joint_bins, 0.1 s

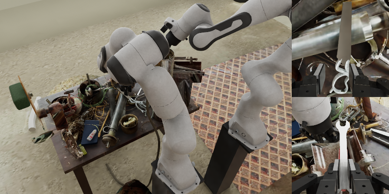R joints -110 30 140 -151 -5 160 -51, 428 55 334, 32 50 -80, 66 -73 -19, 10. L joints -112 -20 111 -136 27 131 -99, 464 224 119, -14 3 -99, 53 -84 -10, 31. Camera -470 640 1150, 59 -34 -73, -50 -86 -1

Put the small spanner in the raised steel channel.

127 128 129 128 130 128 126 0 128 128 128 128 128 128 128 94
